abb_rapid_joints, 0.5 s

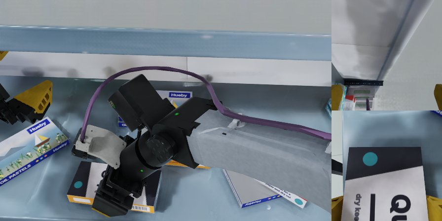R joints 49 91 68 -34 -22 -27, 214 111 33, 5 62 -78, 99 -12 -3, 72. L joints 26 53 33 35 56 -111, 306 223 225, 84 -52 13, -3 21 98, 92. Camera -112 -11 558, 70 4 -72, 5 -100 0
T_ROB_R: MoveAbsJ [49.4,91.3,68.1,-34.1,-21.6,-27.1], vmax, fine, tool0;
T_ROB_R: g_MoveTo 71.7;
T_ROB_L: MoveAbsJ [25.6,53.5,32.8,34.5,56.4,-111.1], vmax, fine, tool0;
T_ROB_L: g_MoveTo 92.3;

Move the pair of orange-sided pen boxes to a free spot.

T_ROB_R: MoveAbsJ [49.5,96.8,72.2,-30.6,-25.0,-33.1], vmax, fine, tool0;
T_ROB_R: g_MoveTo 31.1;
T_ROB_L: g_MoveTo 93.0;
